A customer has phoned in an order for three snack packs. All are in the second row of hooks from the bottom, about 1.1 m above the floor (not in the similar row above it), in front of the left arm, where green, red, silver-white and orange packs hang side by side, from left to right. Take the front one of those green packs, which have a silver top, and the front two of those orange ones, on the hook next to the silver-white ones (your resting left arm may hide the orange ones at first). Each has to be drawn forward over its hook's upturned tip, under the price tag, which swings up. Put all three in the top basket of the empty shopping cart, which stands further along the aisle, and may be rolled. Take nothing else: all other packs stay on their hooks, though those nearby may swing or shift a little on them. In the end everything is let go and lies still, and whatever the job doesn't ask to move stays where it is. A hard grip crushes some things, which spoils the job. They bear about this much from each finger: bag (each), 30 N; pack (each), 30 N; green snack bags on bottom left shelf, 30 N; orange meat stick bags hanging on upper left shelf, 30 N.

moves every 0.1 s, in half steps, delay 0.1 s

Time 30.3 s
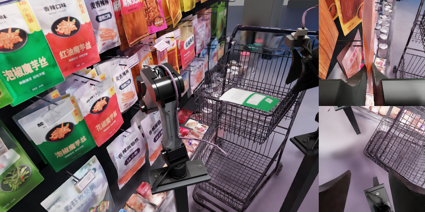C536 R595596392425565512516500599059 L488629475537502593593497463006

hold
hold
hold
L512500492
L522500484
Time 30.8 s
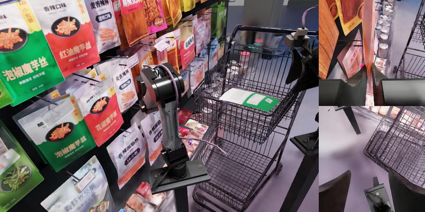C536 R595596392425565512516500599059 L488630475537502593593497464006

L546496470502502501494
L560494463503502503494
L572466475508504517494
L573440493513506530494
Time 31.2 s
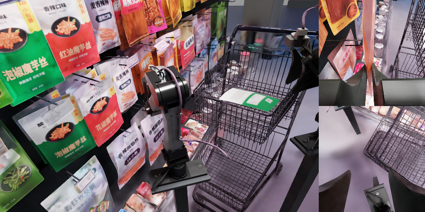C536 R595596392425565512516500599059 L499629469540503591591499460006

L575400513525508548494
L576370531535510561494
L584348543546512570494
L591348542552514577494
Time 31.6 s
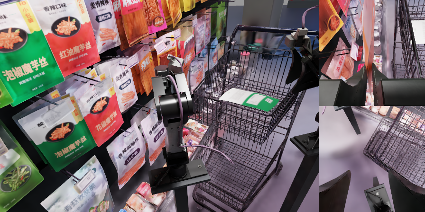C536 R595596392425565512516500599059 L519613470551508586581529449006

L607378534550514581494
L619402528550516585494
L628432523549516587494
L631460524548516586494
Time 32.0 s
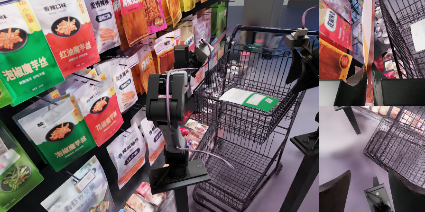C536 R595596392425565512516500599059 L540601470560512579556565448006

L634486523543514586494
L635494521541514586494
L634504528539514580494
L633512534539514576494
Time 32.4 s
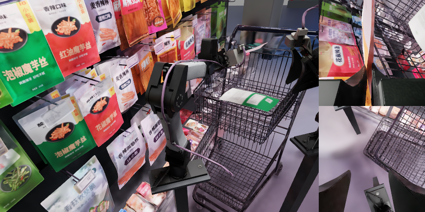C536 R595596392425565512516500599059 L566603469564527572513589456006

L616548548529510563494
L602578557520508554494
L577608568508502541494
L567618573502502529494
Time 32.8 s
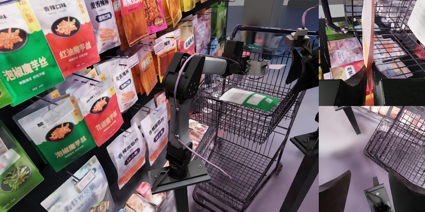C536 R595596392425565512516500599059 L584617475559540570480591464006

L559622574498500521494
L559624574495500515494
L554612567493500510494
L547602562495500507494
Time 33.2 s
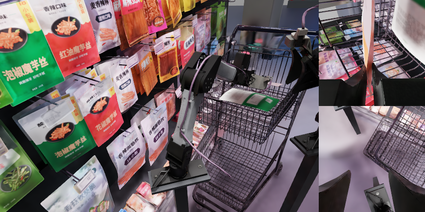C536 R595596392425565512516500599059 L593643485553552567468586460006

L536572548
L526552540500500500494
L517542531
L516538529
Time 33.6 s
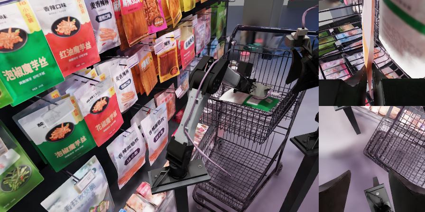C536 R595596392425565512516500599059 L596651488553554566465584459006

L511540524
L510544522
L506532520
L505524519
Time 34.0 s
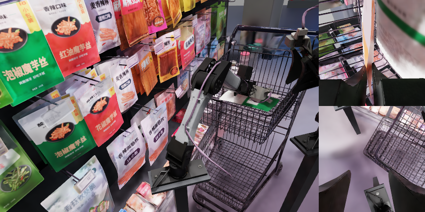C536 R595596392425565512516500599059 L597656489553553566465585459006

L505514518
L505514518
L505514518500498496540
L505514518500498496540
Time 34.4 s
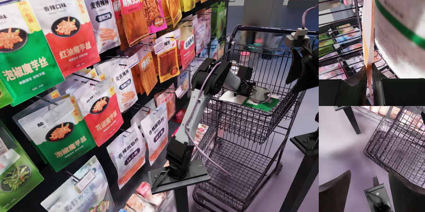C536 R595596392425565512516500599059 L598656490553552567466585460031

L502516512498498499532
L499514506496498498505
L499506506
L498502504
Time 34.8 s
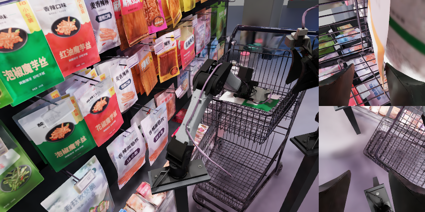C536 R595596392425565512516500599059 L599657491553552567466585460049

L497502503
L495504502
L496504500
L496504500
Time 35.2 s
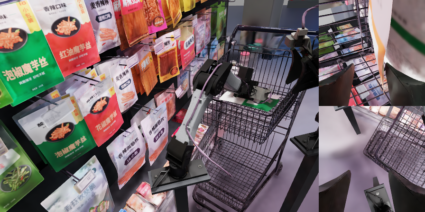C536 R595596392425565512516500599059 L599657491553552567468585459049

L497504501
hold
hold
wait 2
L492504488496502505500
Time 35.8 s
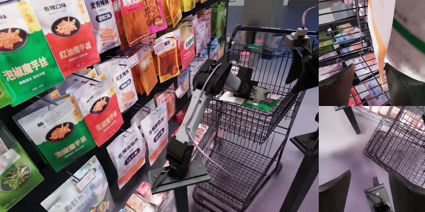C536 R595596392425565512516500599059 L598658491553553567467585459049

L484508478492502508500
L469510460489502510500
L457508444485502513500
L452488435484500511500
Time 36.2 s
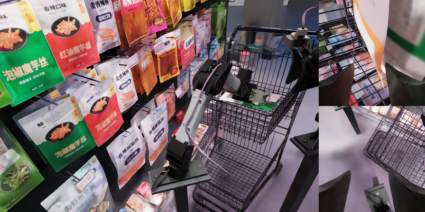C536 R595596392425565512516500599059 L593666485547564561460577451049

L455458439489500506500
L460416446494494493500
L464384452502488481500
L466346457506482470500
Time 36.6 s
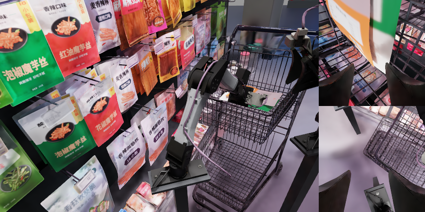C536 R595596392425565512516500599059 L587659479546567559461575446049

L462326457507478464500
L454322456509474460500
L444328454507472459500
L421348450503468453500
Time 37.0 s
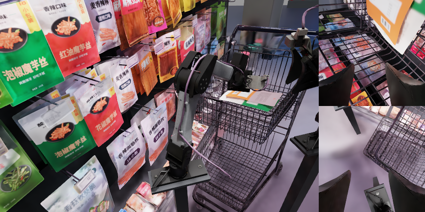C536 R595596392425565512516500599059 L580627473551552568486584447049

L404364450501464448500
L373400451496460439500
L351428457493456431500
L337466459489454425500
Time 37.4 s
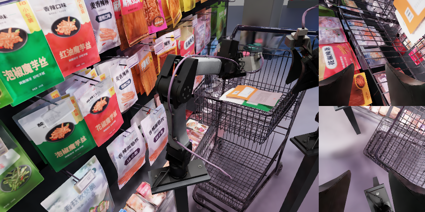C536 R595596392425565512516500599059 L563610468550537578519584449049

L338490460486458422500
L344506458485462419500
L349510456484466417500
L355512457487468416500
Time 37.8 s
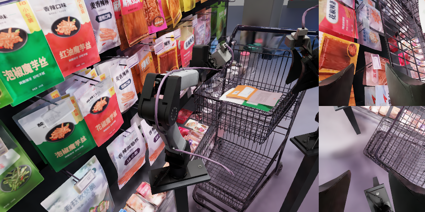C536 R595596392425565512516500599059 L533608464537522590563566458049

L361516459490470417500
L370538472494470423500
L377560481496472429500
L386588496497472437507
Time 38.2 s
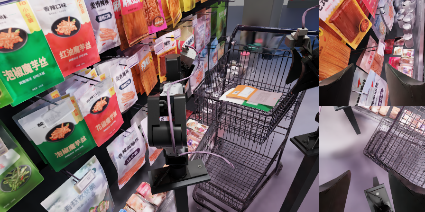C536 R595596392425565512516500599059 L504609462519507598591535480049

L392606508498470445507
L401624518495470452500
L399636522493468456500
L412614527494472465500
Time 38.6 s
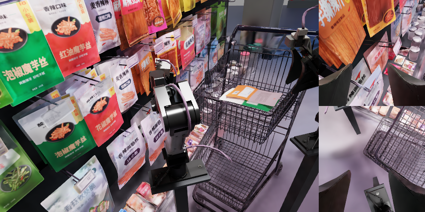C536 R595596392425565512516500599059 L483623467500498600599512501055

L421596531493478471500
L431562538495486481500
L432532551498492488500
L450500550
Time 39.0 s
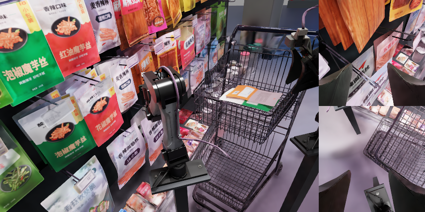C536 R595596392425565512516500599059 L468638475488505599599499512055

L467490540506502501500
L489490519504504502500
L499492508
L506490502
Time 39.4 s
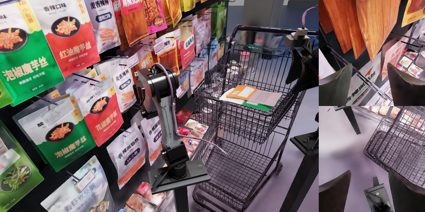C536 R595596392425565512516500599059 L465638479488504599599498512055

L504492502
L504492502
L504492500
L503492499
L503494499
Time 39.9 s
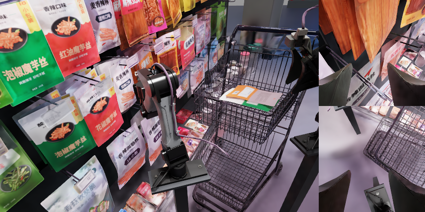C536 R595596392425565512516500599059 L465638479489503599599498511055

L502494501
L502494501
L500494500
L500494500
L500494500
L500494500
L500494500
L500494500
L500494500
L500494500
L500494500
L500496500
hold
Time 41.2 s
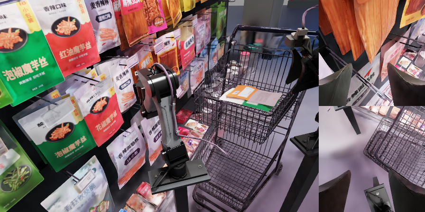C536 R595596392425565512516500599059 L465637479489503599599498511055

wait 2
L500500511
L501500522
L503502534
L502516540
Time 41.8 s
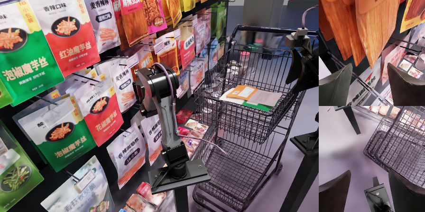C536 R595596392425565512516500599059 L465632482490499599599500510055

L506532546493500497500
L504538545491498496500
L504536545491498496500
L504534545493498497500
